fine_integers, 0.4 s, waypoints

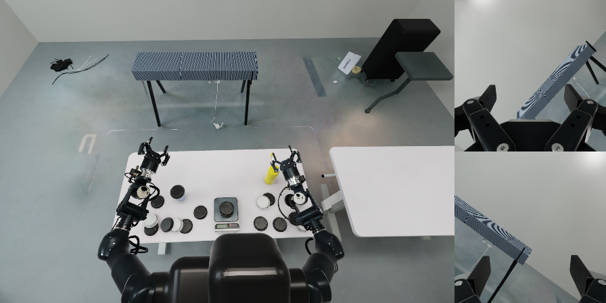R 587 -291 338, 96 25 12, 15 -82 55, 87. L 609 326 389, 97 -23 7, -10 -67 -74, 87. Camera 56 4 1252, 49 -1 -87, -2 -100 1
58668,-29127,33789,17653,7963,21490,8740,60889,32614,38879,-16223,9544,-19366,8740

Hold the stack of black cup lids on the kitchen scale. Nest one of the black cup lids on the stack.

47482,-20523,25636,21307,10781,20882,8740,50901,26554,28943,-20745,12185,-17032,8740
